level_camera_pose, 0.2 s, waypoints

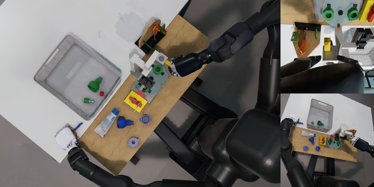R 134 1056 232, -41 86 29, -59 -1 -81, 31, tips -30 95 160, -35 145 176, -32 94 110, -52 98 108, -68 101 103. L -337 1343 -56, 6 100 4, -64 0 77, 56, tips -7 103 161, -6 180 165, 9 105 109, 27 109 111, 48 115 108. Camera 1351, 0 99 10, 100 0 0
R533764308459586529441499419031t500500500i500500500m500500500r500500500l500500500 L416836236506600504436500577056t500500500i500500500m500500500r500500500l500500500

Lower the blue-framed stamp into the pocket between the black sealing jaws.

R533764308459586529441499419037t500501500 L416836236506600504436500577019t500503499i501493501
